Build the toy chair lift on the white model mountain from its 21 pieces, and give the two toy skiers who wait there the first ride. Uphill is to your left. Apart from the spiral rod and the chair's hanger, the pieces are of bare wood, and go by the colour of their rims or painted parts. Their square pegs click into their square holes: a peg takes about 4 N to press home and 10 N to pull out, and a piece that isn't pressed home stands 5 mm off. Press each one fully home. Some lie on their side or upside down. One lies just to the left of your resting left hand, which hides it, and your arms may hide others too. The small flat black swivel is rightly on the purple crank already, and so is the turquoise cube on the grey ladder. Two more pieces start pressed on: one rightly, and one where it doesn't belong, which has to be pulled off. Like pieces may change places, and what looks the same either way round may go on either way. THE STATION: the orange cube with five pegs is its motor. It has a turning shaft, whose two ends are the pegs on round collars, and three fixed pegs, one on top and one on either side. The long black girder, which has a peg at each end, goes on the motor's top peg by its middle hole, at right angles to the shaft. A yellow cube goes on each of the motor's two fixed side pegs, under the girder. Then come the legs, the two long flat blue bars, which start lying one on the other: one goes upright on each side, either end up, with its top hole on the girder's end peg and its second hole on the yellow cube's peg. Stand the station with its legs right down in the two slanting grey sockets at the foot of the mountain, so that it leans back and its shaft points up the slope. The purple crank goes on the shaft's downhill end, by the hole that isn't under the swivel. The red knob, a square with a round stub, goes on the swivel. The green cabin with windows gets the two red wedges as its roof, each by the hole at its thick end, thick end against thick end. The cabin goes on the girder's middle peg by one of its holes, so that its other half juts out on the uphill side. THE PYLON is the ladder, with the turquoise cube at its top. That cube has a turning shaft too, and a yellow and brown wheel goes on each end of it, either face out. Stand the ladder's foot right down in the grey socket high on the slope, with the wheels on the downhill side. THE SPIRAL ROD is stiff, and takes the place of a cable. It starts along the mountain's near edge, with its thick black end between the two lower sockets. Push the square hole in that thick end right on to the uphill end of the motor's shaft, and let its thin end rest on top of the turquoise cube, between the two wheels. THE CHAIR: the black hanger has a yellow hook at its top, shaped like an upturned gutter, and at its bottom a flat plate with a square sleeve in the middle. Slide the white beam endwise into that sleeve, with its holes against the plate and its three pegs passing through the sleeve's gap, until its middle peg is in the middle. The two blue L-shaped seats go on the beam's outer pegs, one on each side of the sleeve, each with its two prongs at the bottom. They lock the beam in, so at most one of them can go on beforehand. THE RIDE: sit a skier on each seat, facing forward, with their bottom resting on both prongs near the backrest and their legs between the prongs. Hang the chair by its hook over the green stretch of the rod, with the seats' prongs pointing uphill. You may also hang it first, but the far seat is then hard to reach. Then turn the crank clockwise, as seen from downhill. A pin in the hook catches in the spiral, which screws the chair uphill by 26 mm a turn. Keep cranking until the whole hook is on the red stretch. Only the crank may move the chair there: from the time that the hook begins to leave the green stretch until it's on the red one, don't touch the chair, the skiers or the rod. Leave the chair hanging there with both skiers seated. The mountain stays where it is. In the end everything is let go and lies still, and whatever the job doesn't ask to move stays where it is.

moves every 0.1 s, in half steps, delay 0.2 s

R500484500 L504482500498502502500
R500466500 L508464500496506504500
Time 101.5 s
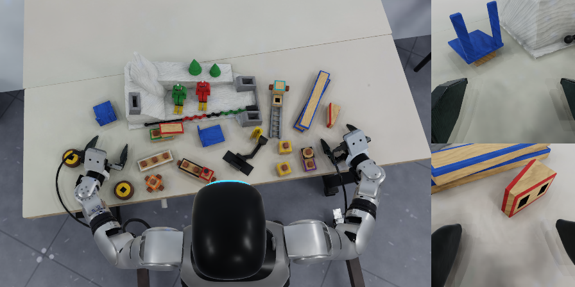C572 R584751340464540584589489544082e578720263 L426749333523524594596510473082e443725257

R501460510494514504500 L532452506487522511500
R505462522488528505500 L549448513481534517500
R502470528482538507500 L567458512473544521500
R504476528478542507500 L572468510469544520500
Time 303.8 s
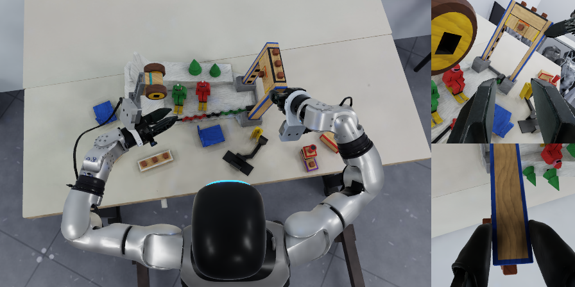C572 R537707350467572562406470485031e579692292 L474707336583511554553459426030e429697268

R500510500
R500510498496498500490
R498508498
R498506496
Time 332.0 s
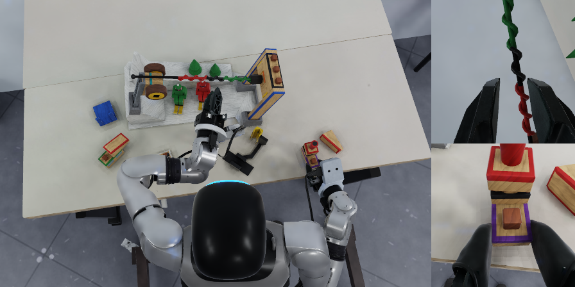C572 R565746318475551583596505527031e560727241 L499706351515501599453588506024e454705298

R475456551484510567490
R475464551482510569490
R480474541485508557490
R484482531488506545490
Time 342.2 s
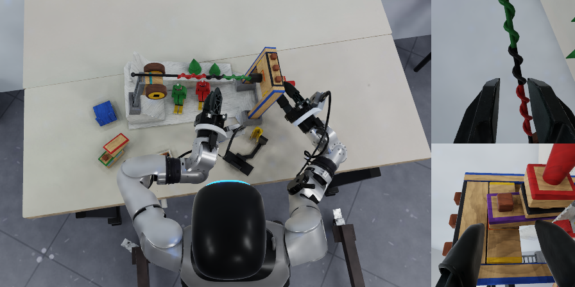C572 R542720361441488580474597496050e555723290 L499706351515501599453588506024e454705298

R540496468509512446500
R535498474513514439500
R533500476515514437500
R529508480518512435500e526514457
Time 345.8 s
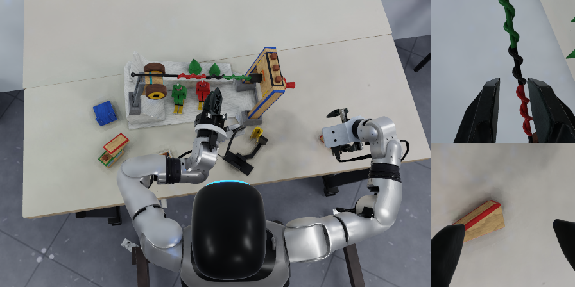C572 R578738334472593522470469590076e585699278 L499706351515501599453588506024e454705298

R537522480461488450500
R529516488474494469500e489484527
R523510489487502483500
R518504493496506496500
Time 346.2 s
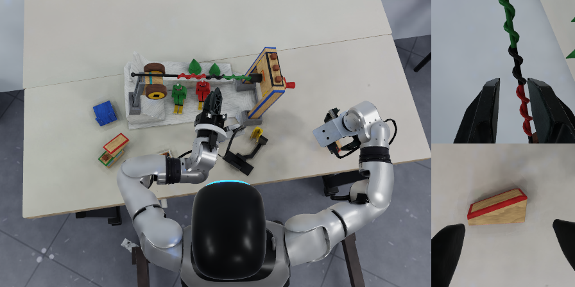C572 R581741332494600502455495589076e583696285 L499706351515501599453588506024e454705298

R512494503502506498500
R510494505504506500500
R508492506504506500500
R506492506504506502500
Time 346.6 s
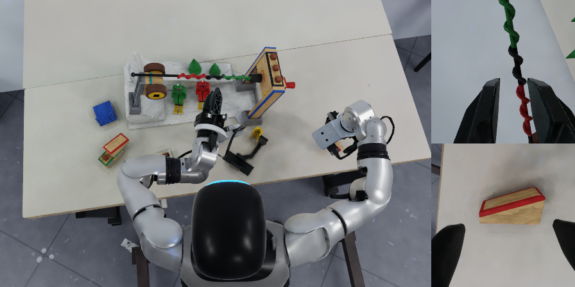C572 R583742330500600497454503589076e582695286 L499706351515501599453588506024e454705298

R506494504
R502496502
hold
hold
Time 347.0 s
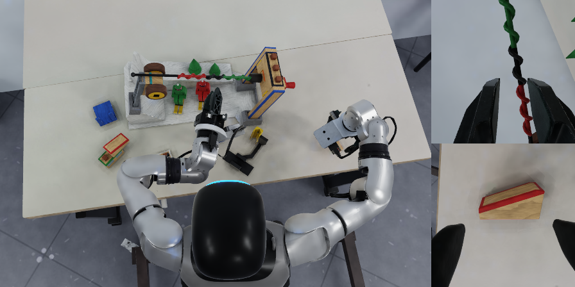C572 R583742331499600498456501590076e582695286 L499706351515501599453588506024e454705298

hold
hold
R502520500
R502534502
R502534500
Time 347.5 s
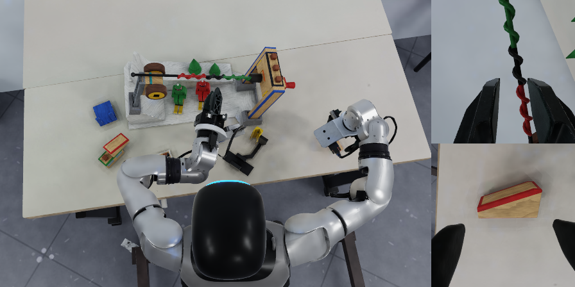C572 R583742331499600499456501590076e582695286 L499706351515501599453588506024e454705298

R502532498
R502530496e500494502
R500530496e500492504
R500526496
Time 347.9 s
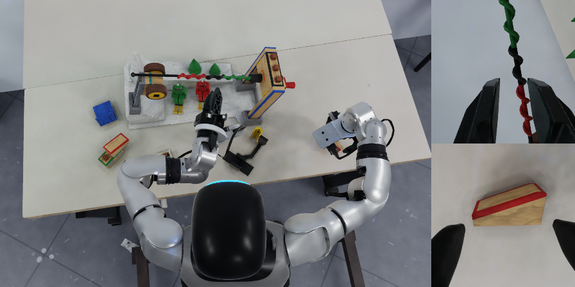C572 R584746332499600499457500590076e582697287 L499706351515501599453588506024e454705298

R496522498
R496516500
R496516500
R498520500
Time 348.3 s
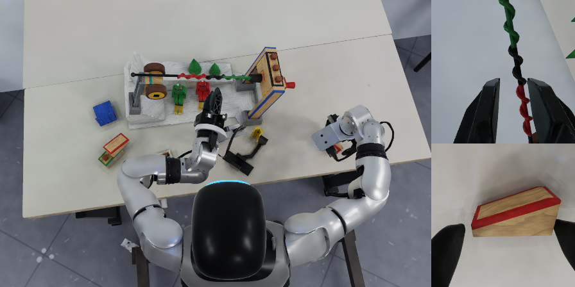C572 R584750331499600499457501590076e582696287 L499706351515501599453588506024e454705298

R500520498
R500514496
R500508496
R500506496
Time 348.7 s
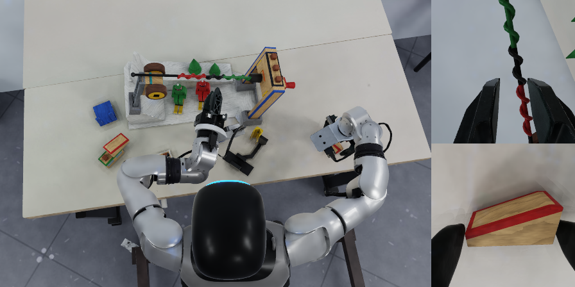C572 R584752332499600500457500590076e581697287 L499706351515501599453588506024e454705298

R498506496
R498506496498500500473
R498504496498500500473
R498502498500500500484
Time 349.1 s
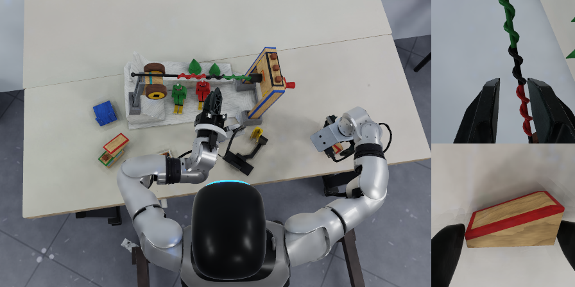C572 R584753331499600499457500590071e581697287 L499706351515501599453588506024e454705298

R500502498500500500487
R500502500500500500487
R500502498498500500487
hold
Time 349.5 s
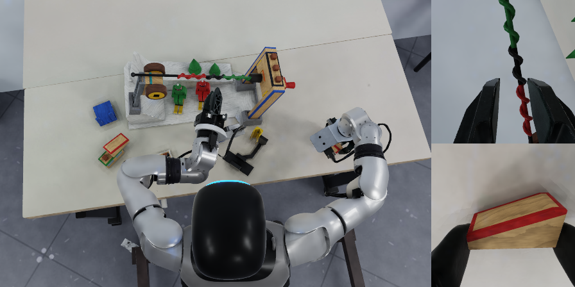C572 R584753331499600499457500590063e581697287 L499706351515501599453588506024e454705297

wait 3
R500484500 L480506491483506487500
R500468500 L463512480467512474500
R482446501502504508490 L459514472456516464500
R460430506507508518490 L474512469454520457500
R419426510512516535490 L482508471458520454521
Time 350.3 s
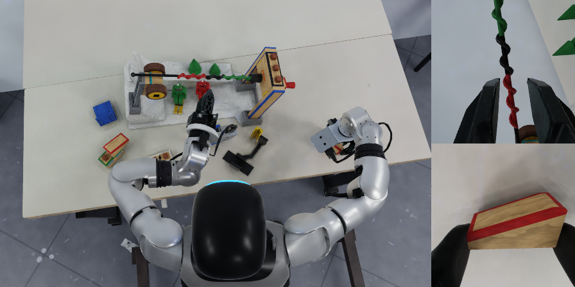C572 R584751330500600497457503590063e582696287 L494707349517511598460592496024e448704294

R389430508513520549490e517466477 L486506471461518452521
R363434509515524559490e515468479 L492502472463518448512
R355438506513528561490 L491500474463516446500
R348448504513528565490 L493498476467514442500
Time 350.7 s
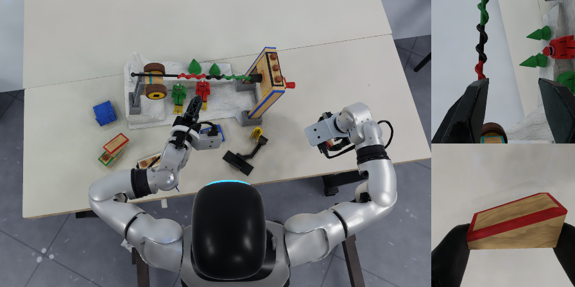C572 R571740331481598503466490594063e584693284 L489711345531531590484595473044e438704285

R353446506513530563490 L497494478469512440500
R355448508515528563490 L497496480471506440500
R357452508515528563490 L499494482471504440500
R361462507515528561490 L503496482471500440500
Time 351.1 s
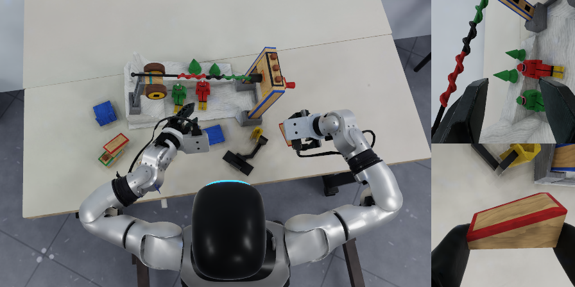C572 R546733331449585515488476596063e585692281 L487714340548537580513587452044e434707276

R369466507515528559490 L505498482471498438500
R388472506513524551490 L509502482473496438500e519550473
R403476507512522545490 L511504483473492440500
R423482508510518535490 L515504483473490442500
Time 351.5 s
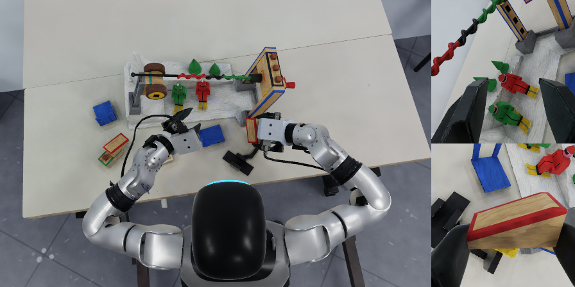C572 R521729332426561530514470594063e583700283 L487714337560531574541567438044e435713270

R436490505508514528490 L517508481469488444500
R466494502505508514490 L525508477469486442500
R486494501506504506490 L529510478469484444500
R502492504 L533512478469484446500
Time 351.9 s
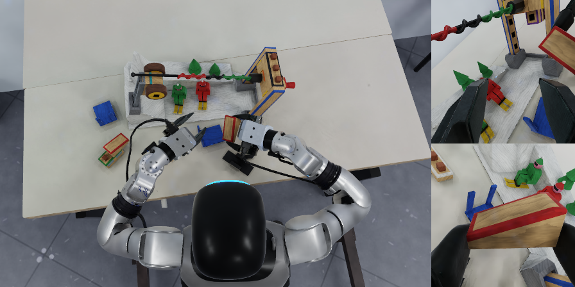C572 R507727333419543540530472591063e578710284 L490715334563521575565537434044e441722266

R500490502 L537514478467482448500
R500490500 L543516476467482448500
R500490500 L547516474465482448500
R500492502 L553516475465482452500
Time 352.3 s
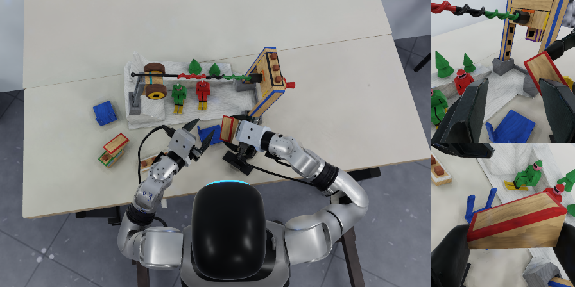C572 R506728333419542541531471591063e577711284 L494717332559514580581501441044e451730263

R502494504 L564516473464482454500e579524482
R502496502 L549512479477492473500e547512486
L533506482489502487500
L519498487498506496500
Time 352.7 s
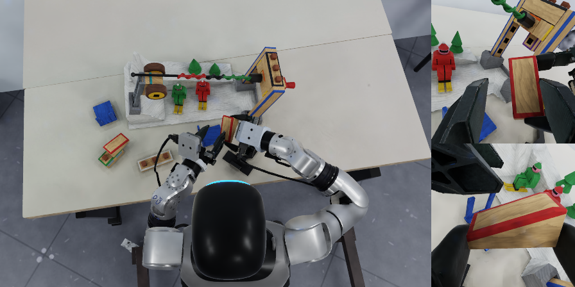C572 R506727333419541542531470590063e577711284 L501719330549514586584467457044e464736260

L519498487498506496500
L519498487500506496500
L519498487500508498500
L513498491500506498500
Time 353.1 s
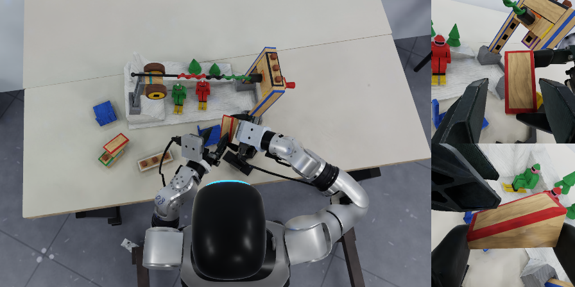C572 R507727333419541542531470590063e577711284 L502720330548515586584464460044e466736260

L506498494
L504500496
hold
hold
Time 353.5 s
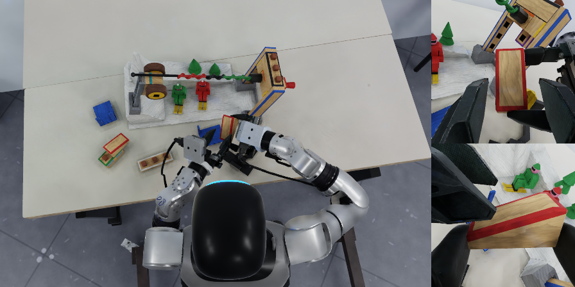C572 R507727333419541542531470590063e577711284 L504719328550515585582463458044e466736260

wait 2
L507508514496500500500
L513514525494498498500
L513518525494498500500
L509516523
L507510524
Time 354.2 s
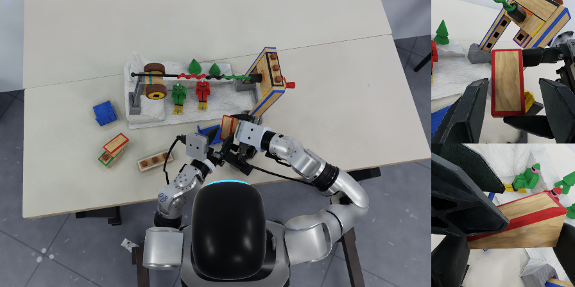C572 R507727333419541542531470590063e577711284 L506720330552516584581461457044e467736261

L509506525498498500500
L509506521
L505506514
L503506514
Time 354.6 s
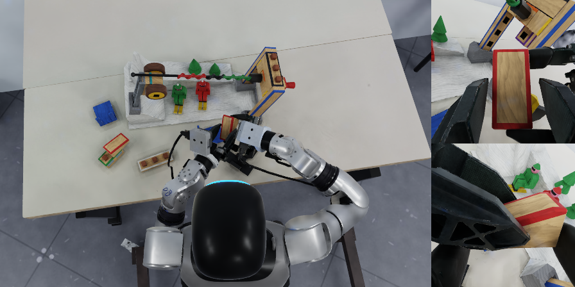C572 R507727333419541542531470590063e577711284 L508722333552517584582460458044e468736264

L503502516
L507502518
L505502516
L503500510
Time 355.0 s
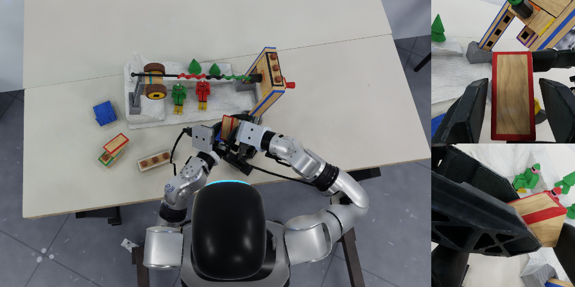C572 R507727333419541542531470590063e577711284 L509723335551518584582460458044e469736265

L500500506
L500498504
L498498506
L498500504500498500473
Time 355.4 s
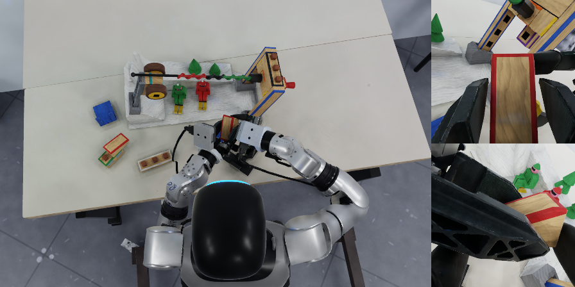C572 R507727333419541542531470590063e577711284 L509723336551518584582460458044e470736266

L498500504500498500473
L500498502502498500484
L500498500502500500487
L500498502500500500487
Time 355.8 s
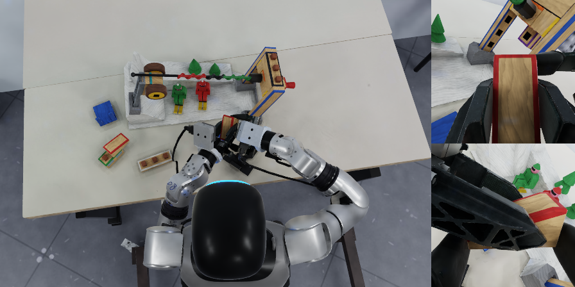C572 R507727333419541542531470590063e577711284 L509723337551518584582460459031e470736266

L500500500500500500487
hold
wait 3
R498500500498500500515
R498500500498500500515
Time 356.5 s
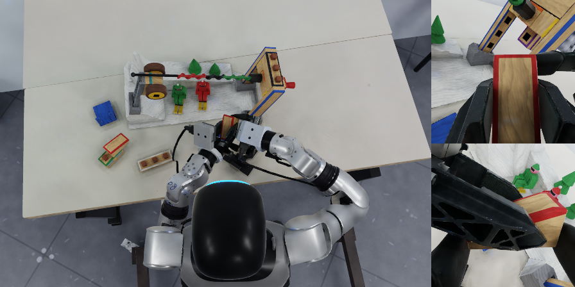C572 R507726333419541542531470590063e577711284 L509723337551518584582461459031e470736266

R500502500498500500511
hold
hold
hold
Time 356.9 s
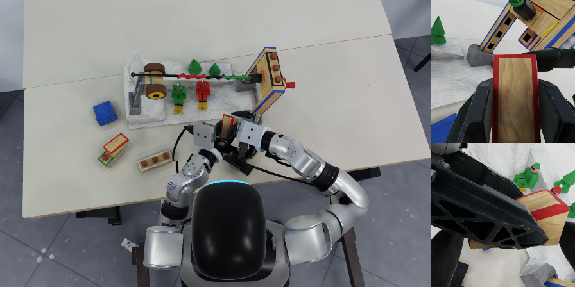C572 R507727333419541542532470590076e577711284 L509723337550517585582460459031e469736266

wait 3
R514492493 L476502491502502504490
R531484486 L455506484503506510490
R549478475 L423504474505506514490
R559472475 L410504469507508518490
R549496475506504502500 L390502462509508521490
R535516480506506502500 L378498459511510523490
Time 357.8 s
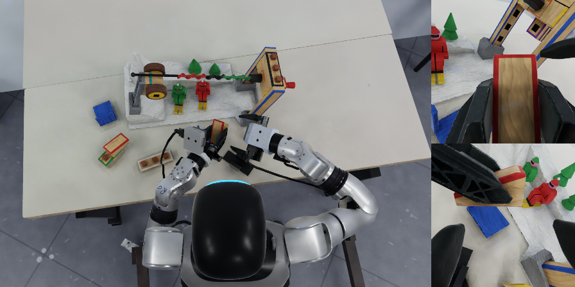C572 R513726330420543542532471590077e581708280 L501726334552521583584467456031e462735262

R517516491506504502500 L366496459513510523490
R510504501506502498500 L362492461517510523490
R504498502 L356494464517508525490
R504502502 L350496464518508529490
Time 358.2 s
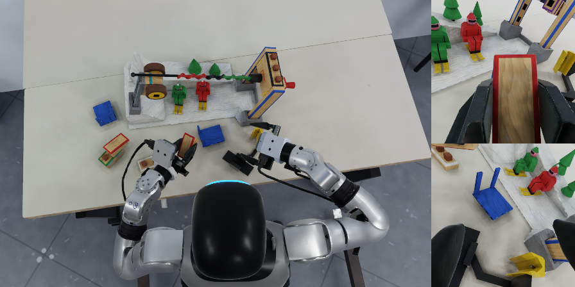C572 R518728327420541543534471590077e585707272 L481729325556527579583480448031e447728250

R504502502 L352498464518508531490
R504502502 L352500462516508531490
R504502500 L362500465514506531490
L372502465512504529490
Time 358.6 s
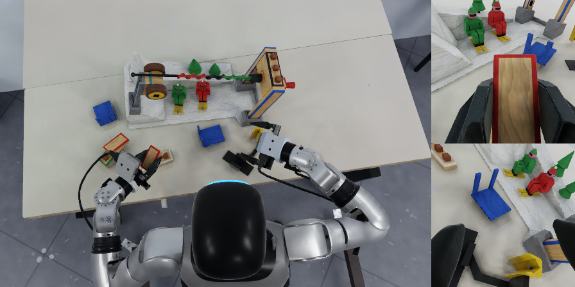C572 R518727327420541544534470589077e585707272 L458731317558529576581494441031e441719239

L388502468511504525490
L399502471509504523490
L423510478507502518490
L443520483505498514490
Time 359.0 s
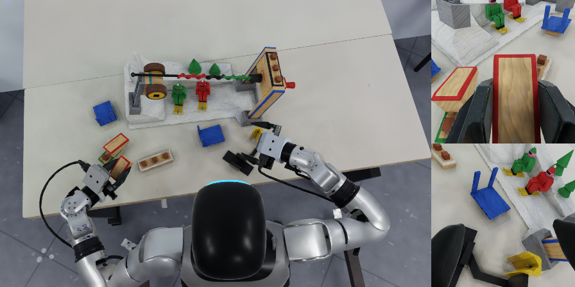C572 R519728327420541545534470589077e585707272 L437733311558533575576510436031e438717240

L464516490504498508490
L478506495502496506490e494492502
L486498497e494488496
L490492499
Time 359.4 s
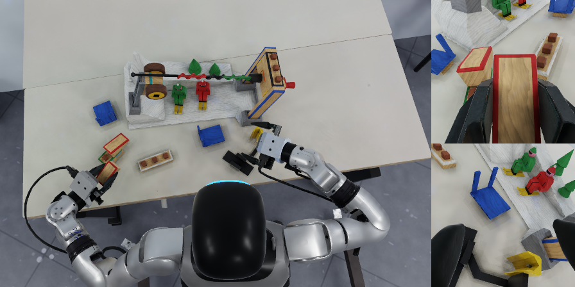C572 R519728327420541545534470589077e585707272 L431737309557535574575515436031e437717243

L490488501
L490488501
L490490501
L494494500
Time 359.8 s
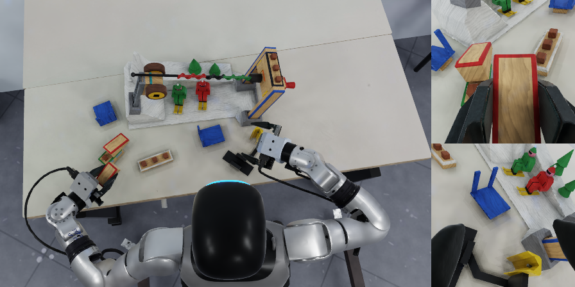C572 R519728327420541545534470589077e585707272 L431737309556536575575515436031e437716242

L496496500
hold
hold
hold
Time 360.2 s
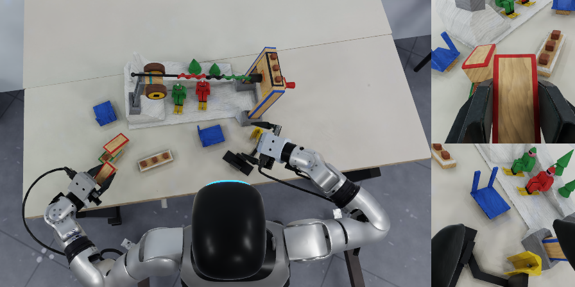C572 R519728327420541545534470589077e585707272 L430736309555535576576517437031e437716242

hold
L489504515
L478508531
L472514539498500502490
L472524533494500504490
L479526523494500504490
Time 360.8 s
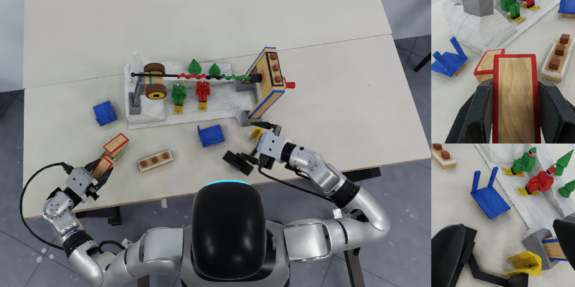C572 R519728327420541545534470589077e585707272 L428735313555533577576518438031e436716247

L485528513494500504490
L494524502494502502490e495492516
L498514500e494490506
L500510500
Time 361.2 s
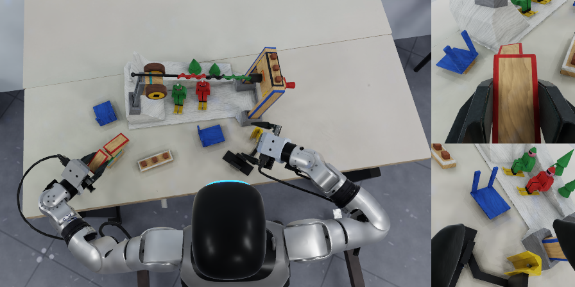C572 R519728327420541545534470589077e585707272 L424738317554535576576518438031e435716254

L502514502
L502514502
L504516500
L504516498
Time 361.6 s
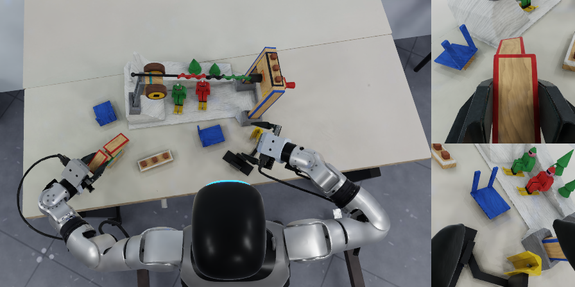C572 R519728327420541545534470589077e585707272 L424739318554535576576518437031e434715256

L504514498
L504512500
L506512502
L506512504
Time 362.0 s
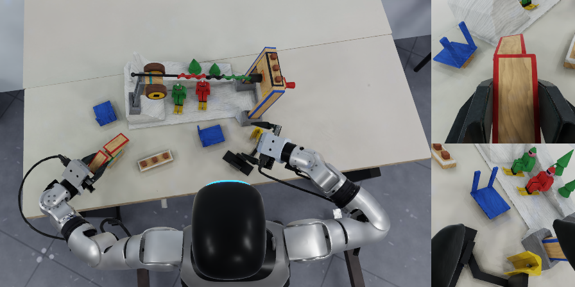C572 R519728327420541545534470589077e585707272 L424740318554535576576518437031e434715257

L506512506e496492506
L504512506e496492508
L504510508
L504510508
